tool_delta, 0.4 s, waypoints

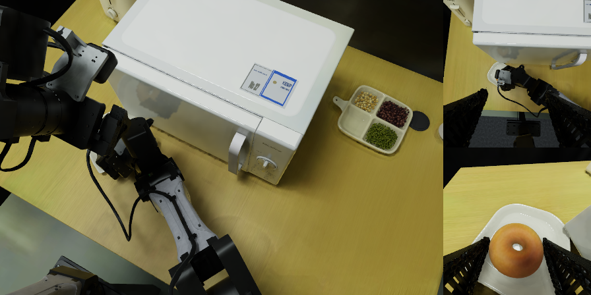R -255 744 314, -68 54 50, 60 2 80, 87. L -186 457 244, 22 87 44, 89 1 -45, 94. Camera 765, 0 93 38, 100 0 0

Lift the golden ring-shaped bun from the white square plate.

R502499500498503501501 L500500500
